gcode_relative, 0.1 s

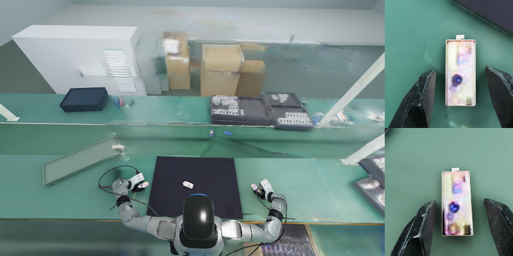R 257 -377 11, 59 36 -72, 51 -86 -1, 46. L 253 349 12, 28 -47 -84, -86 -52 1, 45. Camera -100 32 1033, 64 1 -77, 3 -100 1

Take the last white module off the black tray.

T1 G91 G1 X0.7 Y-0.1 Z2.0 A-0.2 B-0.3 C0.3 S45.7
T2 G91 G1 X0.0 Y0.0 Z0.0 A0.0 B0.0 C0.0 S45.7
